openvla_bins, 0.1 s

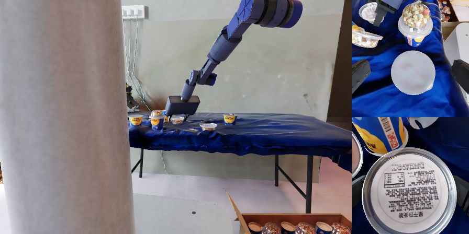R 7 11 990, -23 63 74, 94 -5 33, 82. L -199 -57 878, 70 71 7, -8 17 -98, 81. Camera 217, 0 -98 -18

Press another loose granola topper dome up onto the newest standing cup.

128 128 128 127 128 128 252 128 128 128 128 128 128 255
